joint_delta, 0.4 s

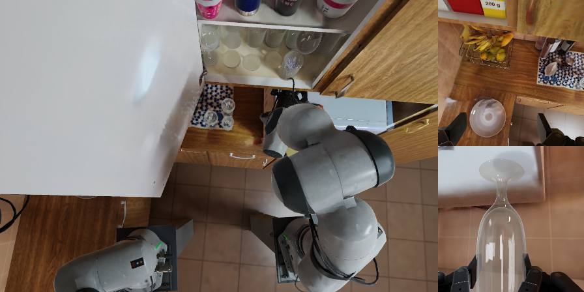R joints 35 29 -23 -138 -140 125 -2, 607 -322 462, 87 -38 -30, 40 92 -1, 56. L joints 13 -50 24 -153 5 130 29, 345 526 760, 47 1 -88, 2 -100 0, 89. Camera 160 4 1496, 19 -1 -98, -6 -100 0

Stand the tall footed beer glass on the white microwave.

R493516498504484496519460 L500500500500500500500501
